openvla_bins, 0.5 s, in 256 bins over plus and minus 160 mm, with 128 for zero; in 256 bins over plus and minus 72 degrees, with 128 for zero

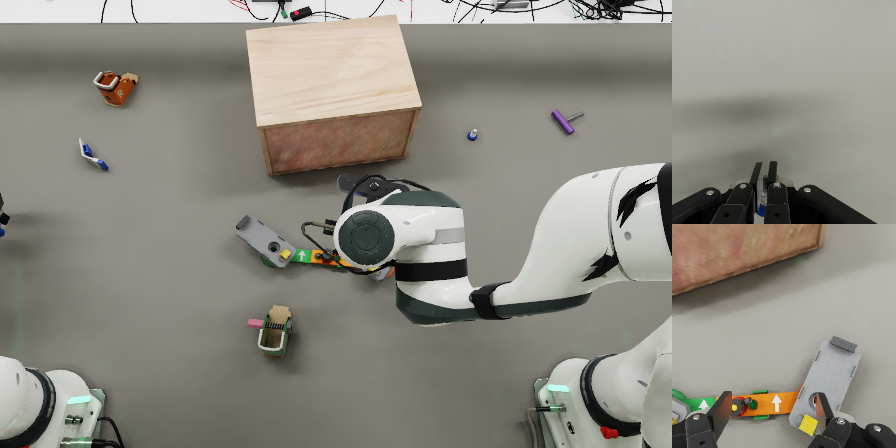R 52 18 950, 4 0 100, 98 20 -4, 74. L -711 -11 1023, 25 53 81, 97 -11 -22, 9. Camera 1028, 2 -40 -92

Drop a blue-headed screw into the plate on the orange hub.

117 123 114 140 125 117 203 173 124 122 127 130 123 0
